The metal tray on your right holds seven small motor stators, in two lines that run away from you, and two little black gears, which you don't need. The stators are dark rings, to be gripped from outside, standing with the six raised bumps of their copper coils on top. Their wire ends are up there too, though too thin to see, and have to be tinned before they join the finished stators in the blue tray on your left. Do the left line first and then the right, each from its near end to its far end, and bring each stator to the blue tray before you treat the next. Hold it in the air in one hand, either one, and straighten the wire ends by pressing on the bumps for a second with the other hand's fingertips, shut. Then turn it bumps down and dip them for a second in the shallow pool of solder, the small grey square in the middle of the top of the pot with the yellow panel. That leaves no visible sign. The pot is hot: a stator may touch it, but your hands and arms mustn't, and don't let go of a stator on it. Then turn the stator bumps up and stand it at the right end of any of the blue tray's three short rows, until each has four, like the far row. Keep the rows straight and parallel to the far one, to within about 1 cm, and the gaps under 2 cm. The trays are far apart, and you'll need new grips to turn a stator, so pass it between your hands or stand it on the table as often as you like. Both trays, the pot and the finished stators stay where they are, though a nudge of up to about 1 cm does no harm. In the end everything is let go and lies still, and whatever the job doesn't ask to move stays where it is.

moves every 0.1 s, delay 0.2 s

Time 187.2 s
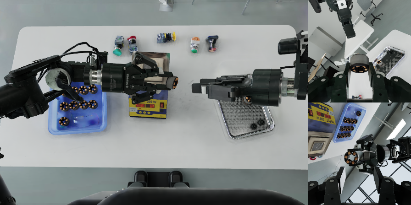C573 R522626296413546521451429450050e616579238 L508639304598521500515428568033e404598268

R505504502506498499500 L495508513514506512490
R499507502506498499500 L495509513514506512490
R496509502505498499500 L495510513514506512490
R494510501505497499500 L495510513514506512490
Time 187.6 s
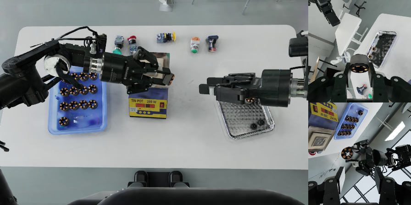C573 R525626296413545522451434443051e617579236 L505644309593538497534420550033e408595270

R494511501505497499500 L495509513514506512490
R495511501505497499500 L495509513514506512490
R495511501505497499500 L495509513514506512490
R495511502506497499500 L495509513514506511490
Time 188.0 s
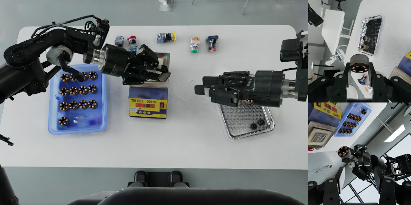C573 R523629297413544523453440435051e616580238 L503648314584554498552420528033e411592272

R494511502506497498500 L495509513514505511490
R494511501505498498500 L496509513514505511490
R495511502505498499500e500510506 L496508513514506511490
R495511501505497499500e500511506 L496509513514506512490
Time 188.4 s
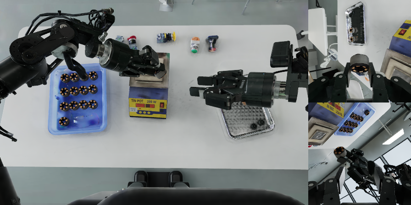C573 R520632299413543523455447428051e615582241 L500653318573568503568427507033e415589273

R495511502505497499500 L496509514514505512490
R494511502506497499500 L497508512514506511490
R494510502506497499500 L497508512514506511490
R495511502505498499500 L497509512514506511490
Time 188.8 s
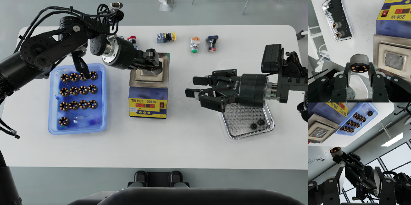C573 R518636299412542523457454422051e615585244 L497657324561579512579441486033e418587274

R495511502505498499500 L497509512514506511490
R495512502505497498500 L497509511513506511490
R495511502505497498500 L497509512514506511490
R494511502506498499500 L496509512514506511490
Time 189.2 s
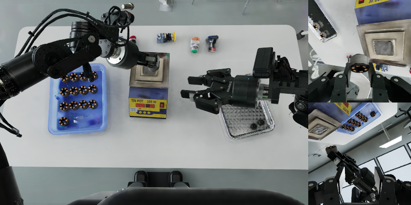C573 R515639300412541523460461417051e613587247 L495662328548584523586460467033e421585275

R495511502506498499500 L497509511514506511490
R495512501505497499500 L497512512514506511490
R495511502505497499500 L497515511514506511490
R496510501504498499500 L499521507509504507490
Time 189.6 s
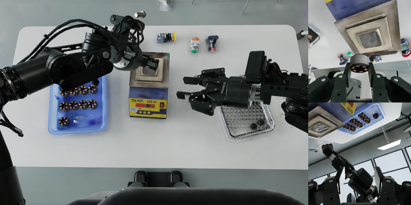C573 R513643301412540524463470412051e612589249 L492666333536586537587483453033e425585276

R497507501503499499500 L502524502504502503490
R498506501 L501522502
R499505501502499499500 L501517503501499500490
R500505501 L501514503502499500490
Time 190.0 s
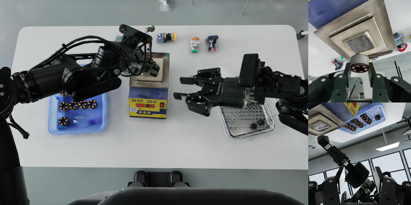C573 R511646302411539524465475410051e611590252 L491674336530584544584498446033e428588277

R500504501 L501511502
R500503500 L500509502
R500503500501500499500 L501506503501499500490
R500503500 L502506502
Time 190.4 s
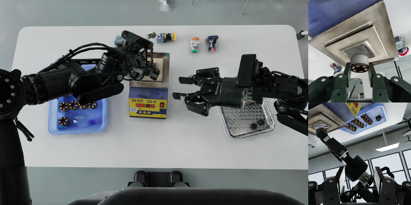C573 R510646302411539524465477409051e610591252 L491679336530584545584499446033e429591278

R500502499 L502506502
R501502499 L501505503
R501502499e502505499 L501504503
L501503502
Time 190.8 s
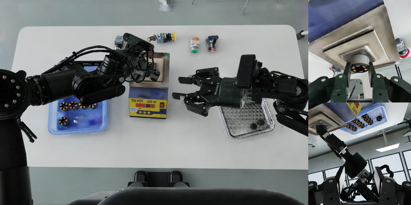C573 R510647302411539524465478409051e610591252 L491682336529584546584500446033e430593278

L501502502
L502500502
L502500502
L501500502
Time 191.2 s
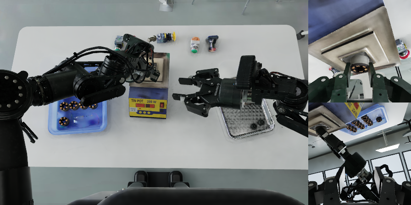C573 R510647302411540524465477409051e611592252 L491683336529584546584500446033e430594278

L501500502
L501500502
L501500501
hold
hold
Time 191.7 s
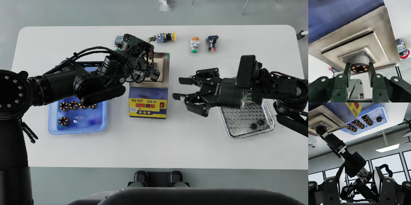C573 R510647302411540524465478409051e610592252 L491683336529584546584500446033e430593278

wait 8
R498500506 L501486499499499498490
R497501511501499500500 L501471498498498497490
R497500510 L502468501499497497490
R495501514502499500500 L502470495495494493490
R494501519503499500500 L503471487491491490490
R493501522503498500500 L502468488490490489490
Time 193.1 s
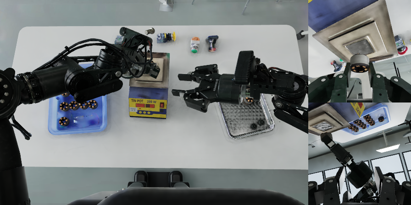C573 R510648306411540524466479409051e609593254 L492674334531585543586495449033e428588277

R492501522503498500500 L503468487490490489490
R493501521 L502468488490490489490
R493500518502499500500 L502470487490491489490e489480490
R482505514 L501475491493492491490e493480491
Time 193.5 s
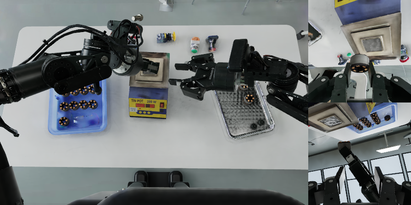C573 R508649315411539524467482407051e604595260 L493663328538586534590474464033e422583275

R471510510 L500478494495494494490
R465513507 L501487497497497497490
R466514507 L500495500
R475509504 L501498501
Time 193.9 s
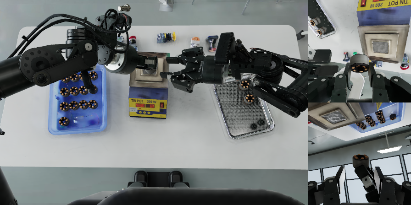C573 R501652320411540524467484407051e598599265 L493654323544585528589462476033e419576272

R484505502 L501498501e504491498
R493502502 L501498501e504491498
R497500501 L501497503
R499499501500500501472
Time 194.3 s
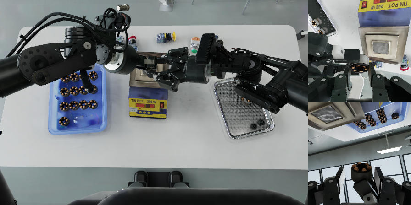C573 R492655322411539524468484407051e591602269 L493654323544585527589461477033e419575271

R499499501500500501472
R499500500500500500482
R499500501500500500490
R499500501500500500490 L496491496500500499519
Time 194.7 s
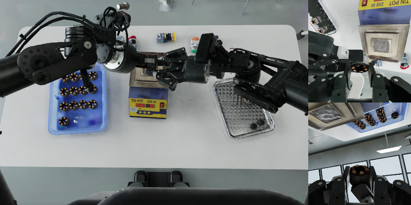C573 R492655322411539524468483407033e591602270 L493653324544585528589461477033e419574271

R500500500500500500490 L491481493500500499519
L487472491501500500514e489477483
L484469490e489475480
L487475493
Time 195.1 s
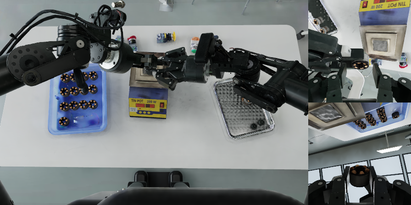C573 R492655322411539524468483407033e591603270 L491649322545585528589461477050e417571269

R500500499479509505490 L490483494501499500500
R500500499459518511490 L491488492502499499500
R500500500452521513490e505518495 L495494493503499499500
R500501499452521513490e504518495 L498501496503499499500e500491493
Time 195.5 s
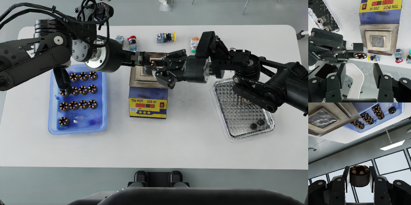C573 R492655322411539524461462416034e591604269 L486640318545584529589461477051e413565263

R500501499452521513490 L500505496503499500500e503491495
R500502498452520512490 L500504497503499500500
R500501499452520512490 L501504496503499500500
R499501499452520513490 L500505497503499500500
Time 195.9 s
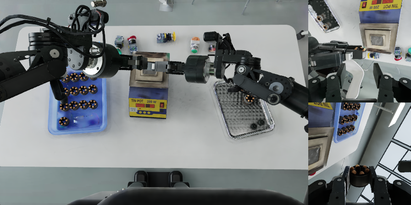C573 R492655323411539524456413478034e592609267 L486640317546582534589460477051e412562260

R499501499452521513490 L501508497502499500500
R500501500452521512490 L502510498502499499500
R500501498452520512490 L508520503
R499501499452520512490e500512496 L513528509
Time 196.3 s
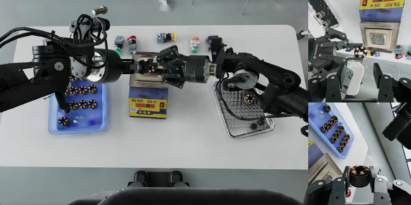C573 R492656323411538525479418554034e593612267 L487642317546580539589461477051e412563261

R499501498473511507490 L515532512
R499500499493503502490 L515531512
L511524508
L507517505
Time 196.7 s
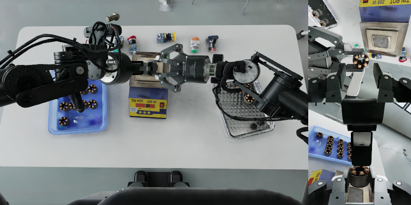C573 R492656322411539524504454589034e593615266 L492651321546579539589460476051e417567267

L503509503
Re500495502 L500504501
Re500493502 L499501501500500500471
L499501501500500500471
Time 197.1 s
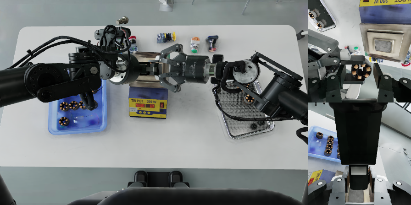C573 R492656322411539524504455589034e593615266 L495657322546580539589460477051e421571270

L499502500500500501481
L501500499500500500490
R513495496501499500517 L492495493499497500490
R527490493501498499517 L483490487498495500490
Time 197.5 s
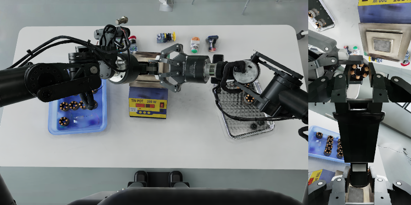C573 R492656322411540524504455589034e594613266 L494657323546580539589461477034e421571270

R536491495501500498512 L477488488497493501490
R536500497503497494500 L477497492496490500490
R536511498504494490500e511480495 L478507494496488500490
R535515502505495489500e507479498 L478513493495488500490
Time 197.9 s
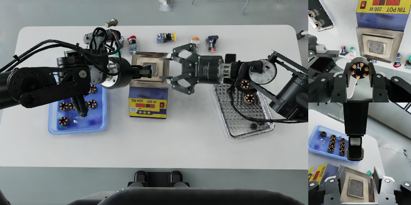C573 R501653319411541522500453588049e599609262 L489654318543581539590460485034e416568267

R534515502506493488500 L475517490493485500490
R535517501507491485500 L470520489492482501490e495499497
R535517502508491484500 L469521488491482501490e496498497
R534516502508491485500e498479503 L470519489492482500490
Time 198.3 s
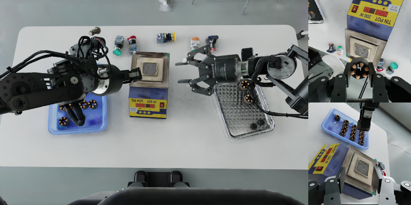C573 R515659318417553516482448583049e602603261 L479659315535585540591459507034e413569265

R534516502507491485500e496478504 L469519489492482500490
R534515503508491484500 L468522487491482501490
R534515502508490484500 L468521488492481501490
R534516501507490485500 L469521487492481500490e496502498
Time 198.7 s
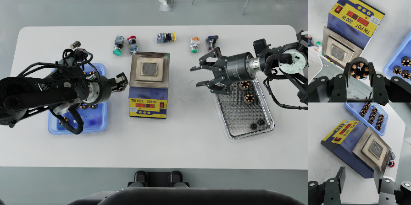C573 R528666318428569511459445573049e602597262 L467667311525589538586462535034e410569264

R534516502507491485500 L469521486491481500490e496502499
R534517501507491485500e496482502 L469519489492482501490
R534516500507491485500e495480502 L469520489492482500490
R534514501508490484500 L468521488491481500490
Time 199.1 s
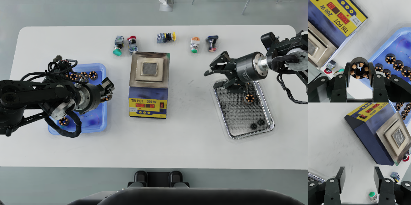C573 R541673318444582509437450560049e601593262 L455675306515593532573467560034e408571264

R532514500508490485500 L468521488491481500490
R533515500507490485500 L468521488492481501490
R533516500507490485500e498491500 L467521487492481501490e495507500
R532516500507491486500e498490500 L468521487491481500490e496507500
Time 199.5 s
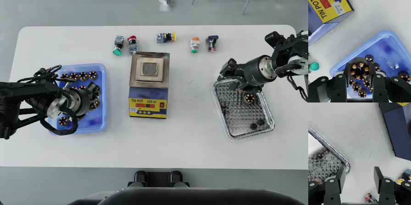C573 R555680318462592512419461544049e601588262 L444683301508597524554475580034e404575263

R532515500507490485500 L469520489492481500490
R532515499507490485500 L469520488492481501490
R532518499506492487500 L472523489492483501490
R531521498505493490500 L476524492493486500490
